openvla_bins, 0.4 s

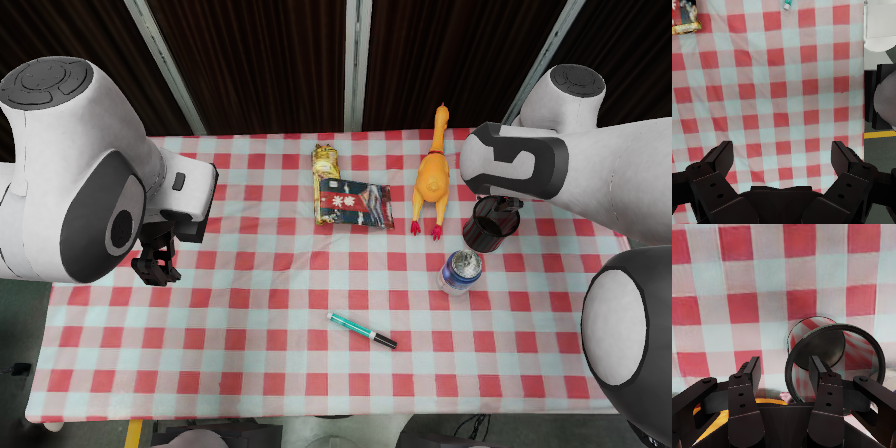R 320 -60 888, 2 39 92, -6 92 -39, 44. L -221 31 642, 1 43 90, -10 90 -43, 85. Camera 899, -1 -39 -92

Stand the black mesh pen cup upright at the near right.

128 133 139 128 128 128 132 128 128 128 128 128 128 255
